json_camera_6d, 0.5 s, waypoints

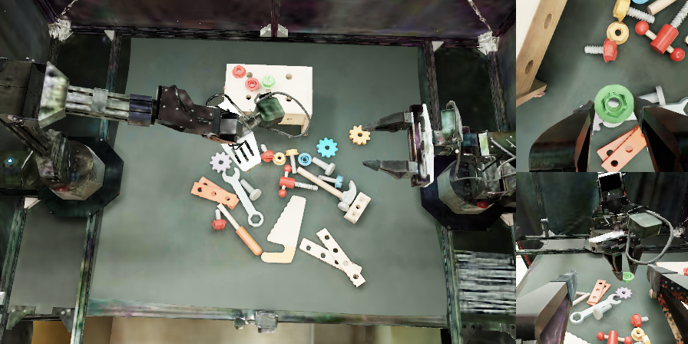R 203 -49 812, -100 -3 -2, 2 -96 29, 60. L -23 -55 983, 28 14 95, 46 85 -26, 33. Camera 1050, 1 -32 -95
{"right": {"position": [0.203, -0.049, 0.812], "rotation": [0.024, -0.294, -0.956, 0.019, -0.956, 0.294], "gripper": 0.060}, "left": {"position": [-0.023, -0.055, 0.983], "rotation": [0.842, -0.511, -0.172, 0.461, 0.847, -0.264], "gripper": 0.033}}

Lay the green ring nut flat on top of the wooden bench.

{"right": {"position": [0.203, -0.049, 0.812], "rotation": [0.024, -0.295, -0.955, 0.018, -0.955, 0.295], "gripper": 0.061}, "left": {"position": [-0.052, -0.180, 0.988], "rotation": [0.876, -0.437, -0.204, 0.371, 0.881, -0.294], "gripper": 0.000}}
